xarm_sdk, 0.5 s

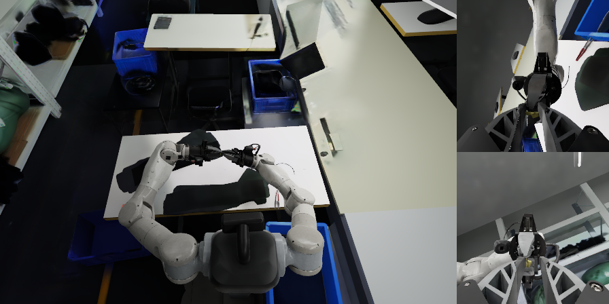R 499 50 268, 3 87 49, 92 17 -35, 18. L 497 62 278, 6 -95 -31, -39 26 -88, 15. Camera -155 39 1271, 55 -1 -83, -6 -100 -2
right.set_servo_cartesian([499.0, 50.1, 267.5, -35.4, -53.2, -50.2])
right.set_gripper_position(189)
left.set_servo_cartesian([496.8, 62.3, 278.0, -109.4, -20.6, -169.3])
left.set_gripper_position(152)

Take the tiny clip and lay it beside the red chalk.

right.set_servo_cartesian([497.8, 42.1, 294.0, -35.1, -53.5, -50.3])
right.set_gripper_position(850)
left.set_servo_cartesian([495.6, 86.8, 315.2, -109.4, -20.6, -169.3])
left.set_gripper_position(113)
